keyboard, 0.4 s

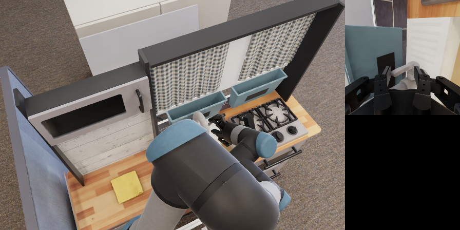R 160 928 543, -44 64 63, 27 76 -58, 42. Camera 1034, -1 84 54, 100 1 0

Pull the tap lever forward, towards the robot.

> d8 f21 s17
